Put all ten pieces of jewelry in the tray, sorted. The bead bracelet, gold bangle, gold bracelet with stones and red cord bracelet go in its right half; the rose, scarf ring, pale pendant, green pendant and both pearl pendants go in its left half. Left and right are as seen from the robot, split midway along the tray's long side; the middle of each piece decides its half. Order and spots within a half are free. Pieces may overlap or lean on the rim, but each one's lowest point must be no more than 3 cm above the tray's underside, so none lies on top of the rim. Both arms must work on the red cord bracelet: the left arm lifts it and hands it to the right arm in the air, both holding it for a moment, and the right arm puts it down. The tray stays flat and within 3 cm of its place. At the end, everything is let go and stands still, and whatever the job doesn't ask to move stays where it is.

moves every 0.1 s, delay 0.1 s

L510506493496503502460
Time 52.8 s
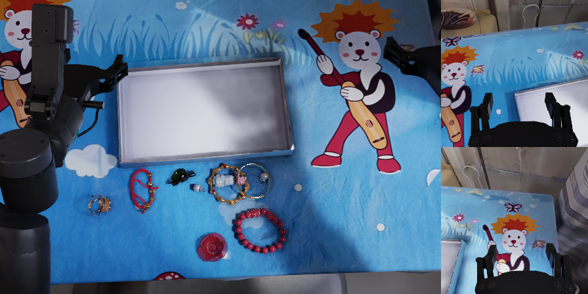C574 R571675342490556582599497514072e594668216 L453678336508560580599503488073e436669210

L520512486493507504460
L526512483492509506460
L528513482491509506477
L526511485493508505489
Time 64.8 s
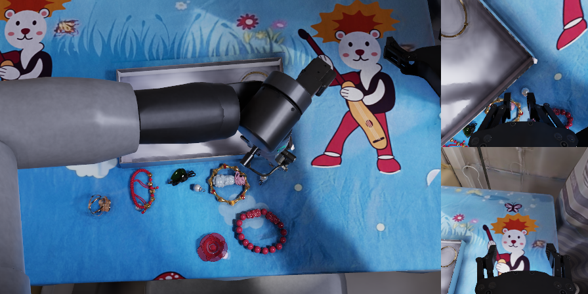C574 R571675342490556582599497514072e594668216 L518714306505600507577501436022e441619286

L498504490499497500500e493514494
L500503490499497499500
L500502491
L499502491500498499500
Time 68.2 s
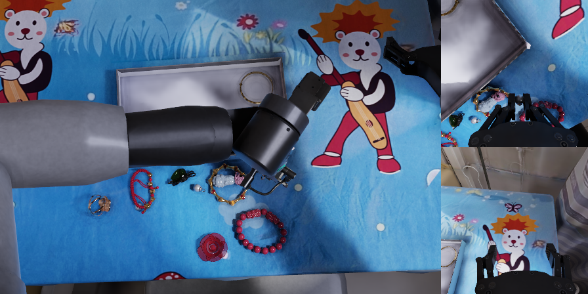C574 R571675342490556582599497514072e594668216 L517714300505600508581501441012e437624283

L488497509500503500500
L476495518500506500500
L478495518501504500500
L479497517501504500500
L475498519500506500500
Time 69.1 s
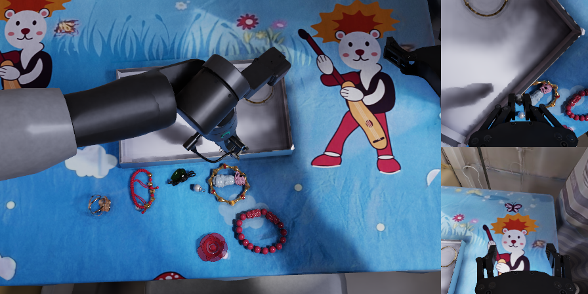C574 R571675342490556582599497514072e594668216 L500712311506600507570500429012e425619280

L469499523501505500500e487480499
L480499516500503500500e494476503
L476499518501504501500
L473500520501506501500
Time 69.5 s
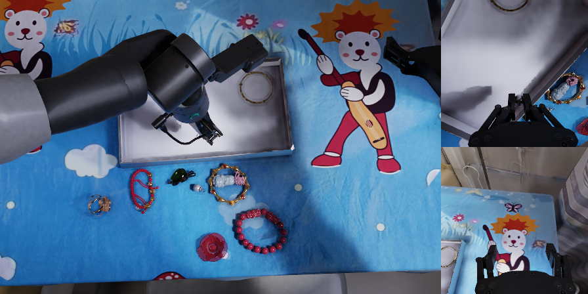C574 R571675342490556582599497514072e594668216 L490712318507600506565500424012e421613279

L467500522500506501500
L479499515500504500500e499479503
L479504515500504501500e503480504
L474510519500507501500
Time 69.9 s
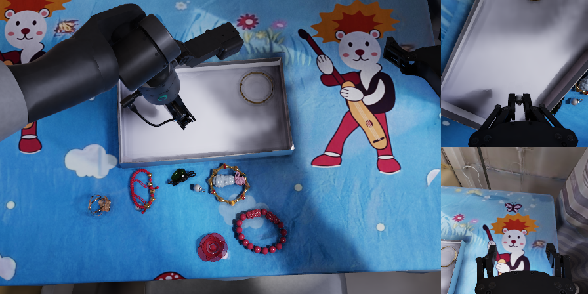C574 R571675342490556582599497514072e594668216 L480713325508600506558500419012e419608279

L473511519500506501500
L485521510500504501500
L496530503501503501500
L499525497
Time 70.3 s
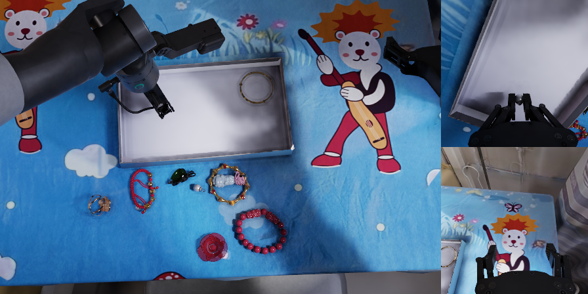C574 R571675342490556582599497514072e594668216 L473719331508599506551501414012e421606280

L499514497
L499508500
L499506499500500500514
L499504499499500500514
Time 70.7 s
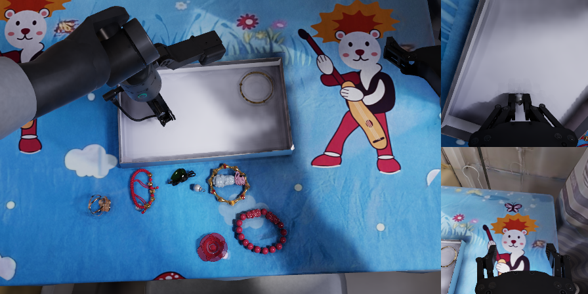C574 R571675342490556582599497514072e594668216 L473724330508600506551501414013e423609281

L500501500500500500510
L500499500
L500490499
L500481500
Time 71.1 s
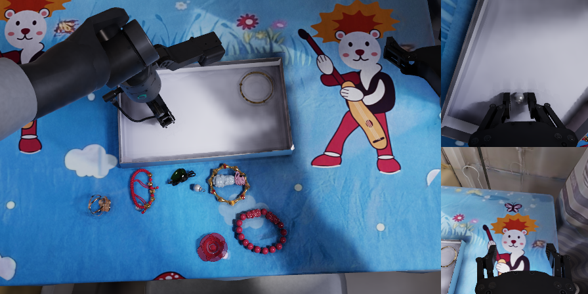C574 R571675342490556582599497514072e594668216 L473724330507600506551501414024e423609281

L501472502
L501467502
L501479502
L502492502
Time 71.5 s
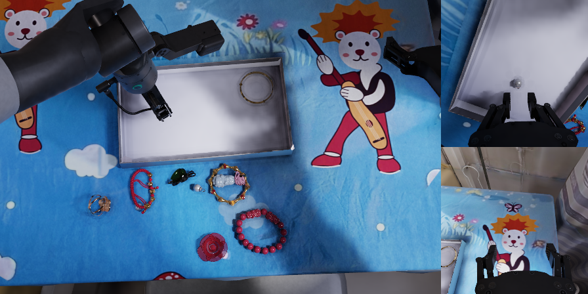C574 R571675342490556582599497514072e594668216 L472715330507600506551501414024e420604280

hold
hold
L510499488500504501500
L520497476502508503500
L518497480502507502500
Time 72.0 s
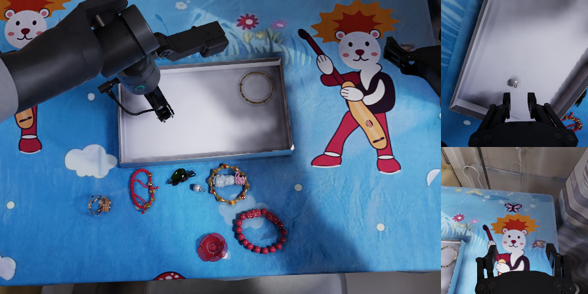C574 R571675342490556582599497514072e594668216 L474713327506600507548503412024e420603280

L519498480501507501500
L520499477502508503500
L526499471502510503500
L518501480501506502500e511493506
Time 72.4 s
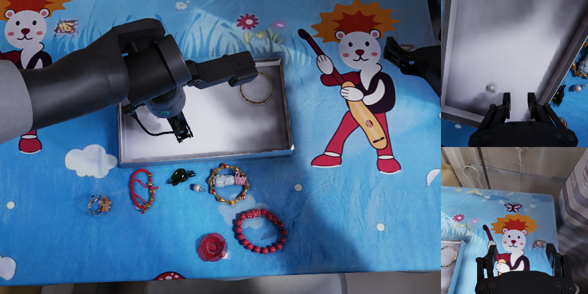C574 R571675342490556582599497514072e594668216 L482712319502600509538508408024e422603281

L517501480501506502500e514492507
L518499479503509504500
L522500473502510503500
L516501481501506501500
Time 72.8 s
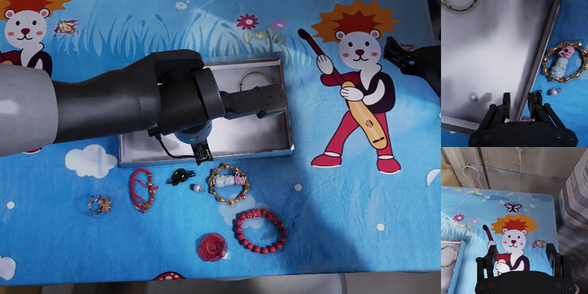C574 R571675342490556582599497514072e594668216 L490712311499599512527512405024e427602283

L513503484501505501500e516493506
L512504485502505502500e520491508
L510503487502506503500
L508503490501504502500
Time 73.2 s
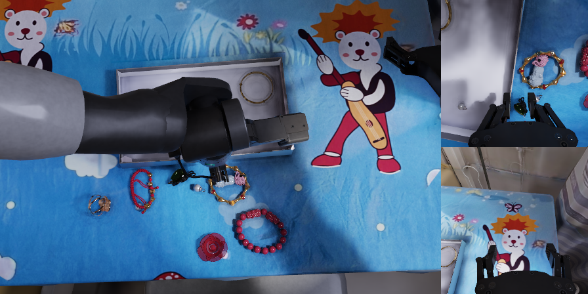C574 R571675342490556582599497514072e594668216 L496713304498599514520514403024e433601286

L507503491500503501500
L506503491500503501500e513492504
L505502493e514490504
L503501496501502501500
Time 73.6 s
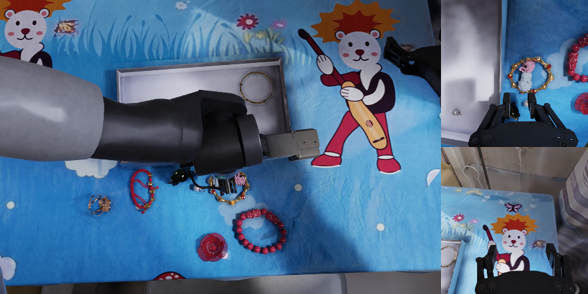C574 R571675342490556582599497514072e594668216 L499715301497599514516515402024e437600287

L503502496501502501500
L504502494501502501500
L503502495
L501501497e506495501
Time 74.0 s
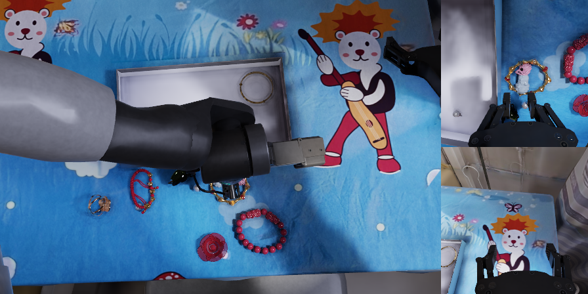C574 R571675342490556582599497514072e594668216 L500715299496599516513516402024e440599288

Le505494501
hold
hold
hold
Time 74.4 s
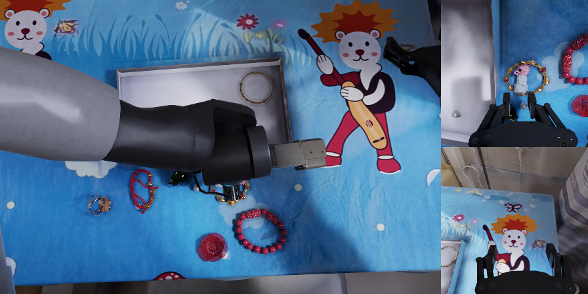C574 R571675342490556582599497514072e594668216 L501715299496599516513516402024e441599288

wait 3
L501508500
L501516499
L500523499
L500525499
L499519499
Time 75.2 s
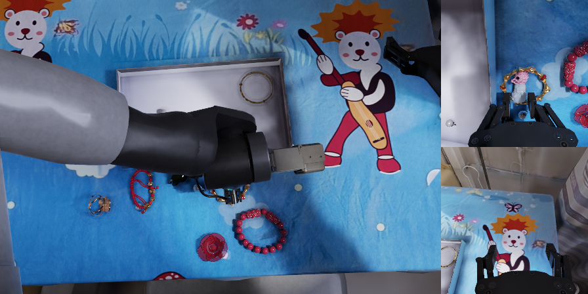C574 R571675342490556582599497514072e594668216 L501721299497599516513517402024e443602289

L499512499e497513499
L500505500500501500494e496509499
L500502499499500499494
L500501500500500500488
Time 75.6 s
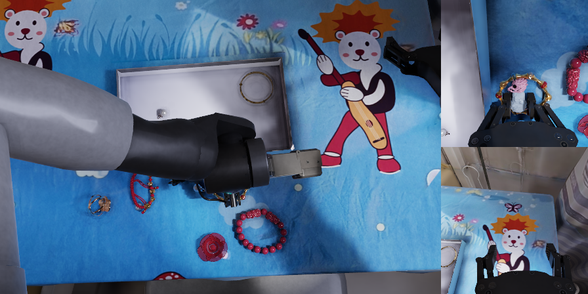C574 R571675342490556582599497514072e594668216 L501725299497599516512516402022e443606289

L500501501500500500489
L500501500500500500489
L500501500500500500494
L500500500500500500494
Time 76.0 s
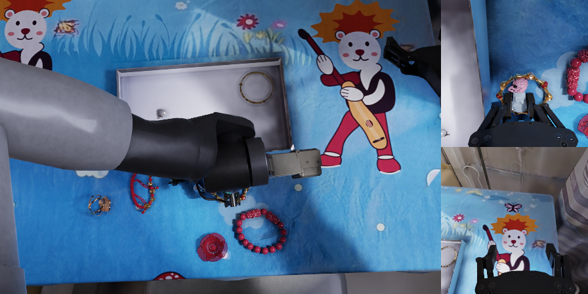C574 R571675342490556582599497514072e594668216 L501725299497599516512516402021e443606288

L500495500500500500494
L500490501500500500504
L501482502
L501476502
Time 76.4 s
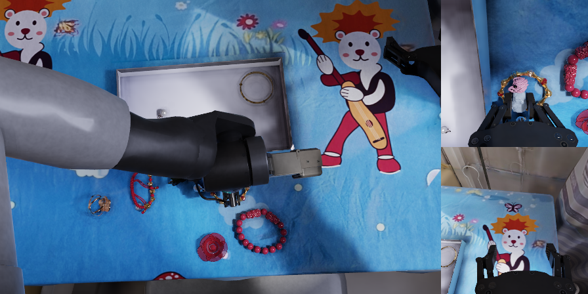C574 R571675342490556582599497514072e594668216 L501723298496599515512515402021e442604288

L501473503
L501473504
L501484503
L501494503
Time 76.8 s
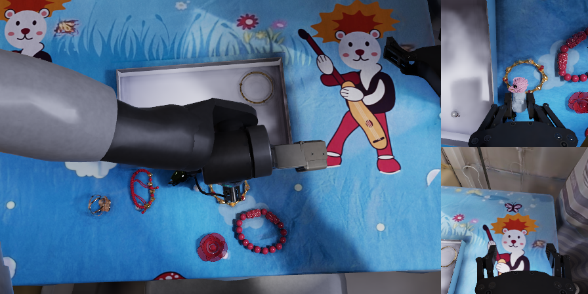C574 R571675342490556582599497514072e594668216 L501714298496599515512515402021e440599288

hold
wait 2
L490498512
L480497523501502500500
L482497521
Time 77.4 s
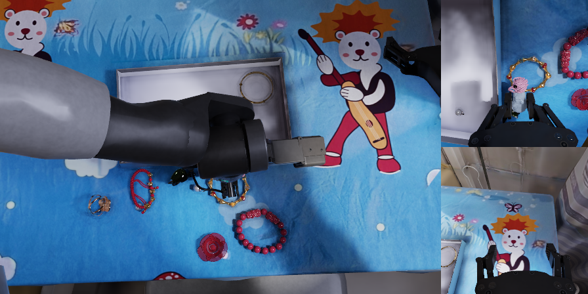C574 R571675342490556582599497514072e594668216 L498712302497599515510516402021e438596287

L482498521501501500500
L479500525500502500500
L472499530500501501500
L482499519
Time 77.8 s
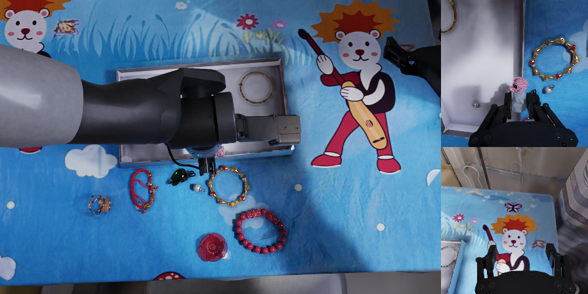C574 R571675342490556582599497514072e594668216 L491712310498599515508515401021e434593286

L482499520501501501500e486503496
L479501524501503500500e483506495
L475501528500501499500
L484501516
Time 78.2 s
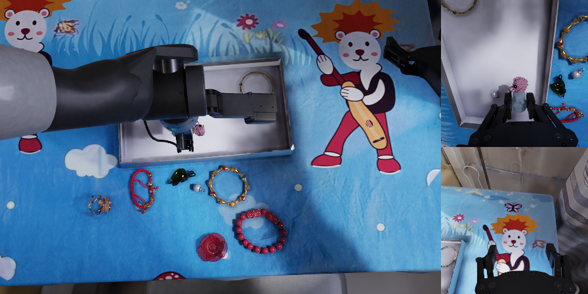C574 R571675342490556582599497514072e594668216 L483711319499599516504516401021e429592284

L482500520501501501500e489506496
L478501524e486509495
L475501527500501500500
L485501517
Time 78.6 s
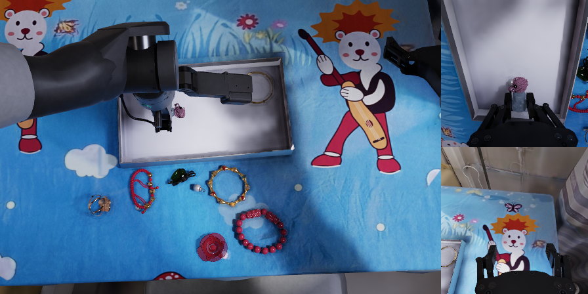C574 R571675342490556582599497514072e594668216 L475711327499599516502516401021e426593282

L483506518501501501500e493511498
L479511522500503500500e492517497
L480513519
L490522510500501500500
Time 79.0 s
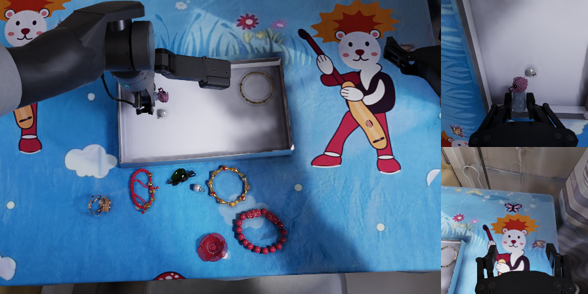C574 R571675342490556582599497514072e594668216 L467714335499599516498516401021e424597282

L497532502
L499525497e500525499
L498513498e495519497
L500509499
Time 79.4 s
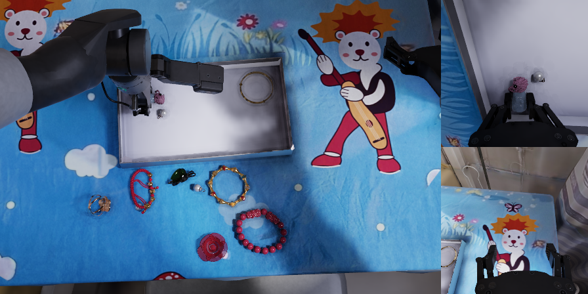C574 R571675342490556582599497514072e594668216 L465722337499599517497517401021e425603282

L500507499500500500514
L500504500500500500512
L501500500500500500508
hold
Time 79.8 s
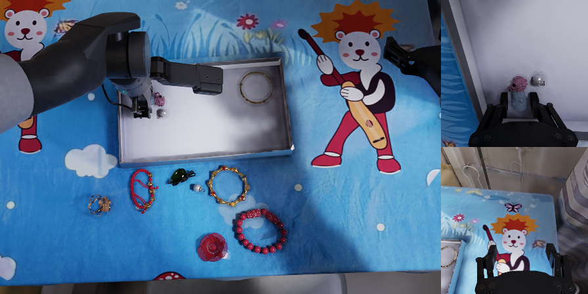C574 R571675342490556582599497514072e594668216 L465724337499599517497517401031e424605282

L500491500
L500482500
L500472501e488489494
L501468501e487487493
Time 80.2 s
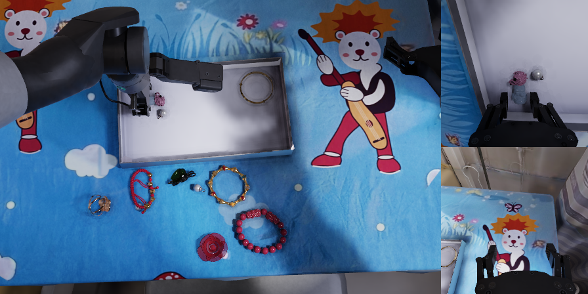C574 R571675342490556582599497514072e594668216 L465719336499599516497516401031e423603281

L502480502
L501493502
hold
hold
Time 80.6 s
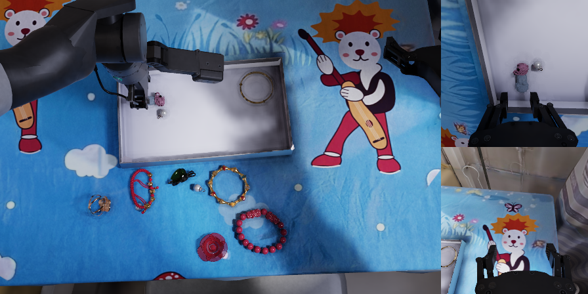C574 R571675342490556582599497514072e594668216 L466713337499599516498516401031e420600280

L507500489499501500494
L515500477498502501494
L521500472497503500491
L523499471497504500494
L521499474498503500500
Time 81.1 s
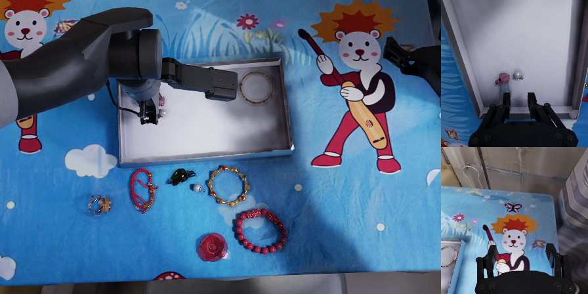C574 R571675342490556582599497514072e594668216 L471713328499599513495513401023e420600280

L522500473498503500500
L522501471497503500500
L521501471497503500500
L521501472498503500500
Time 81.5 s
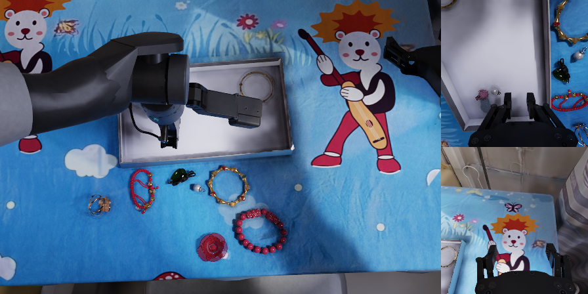C574 R571675342490556582599497514072e594668216 L480712317499599510491510401022e422601281

L522501470497503500500
L521501471497503499500
L521501472497503499500
L521502471497503500500
